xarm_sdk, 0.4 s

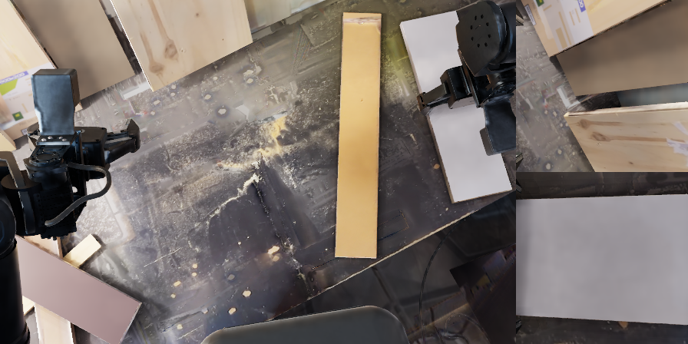R 465 -370 3, 1 0 -100, -7 100 0, 106. L 458 215 189, 64 -10 -76, -16 -99 -1, 107. Camera 149 21 1093, 22 -3 -98, -15 -99 0
right.set_servo_cartesian([464.8, -369.6, 3.4, 179.8, 0.4, -175.7])
right.set_gripper_position(849)
left.set_servo_cartesian([457.9, 214.6, 189.4, -179.1, -40.2, -10.0])
left.set_gripper_position(850)

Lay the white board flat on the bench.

right.set_servo_cartesian([463.4, -369.5, -5.0, 180.2, -0.1, -176.1])
right.set_gripper_position(658)
left.set_servo_cartesian([430.5, 237.9, 141.5, -179.4, -16.7, 8.2])
